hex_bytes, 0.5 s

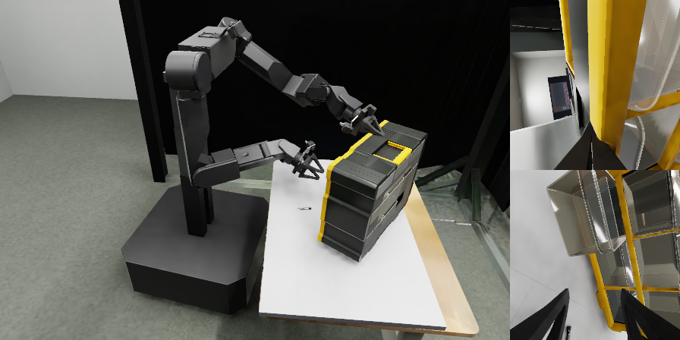R 242 788 1126, 82 38 -43, 16 -87 -47, 54. L 417 579 1059, 72 34 -60, -26 94 22, 0. Base. Camera 888, 0 56 83, 100 0 0

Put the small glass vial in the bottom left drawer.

6548607E2B21615A4F8857FB81F80E7FD7F07FEFFF800800800
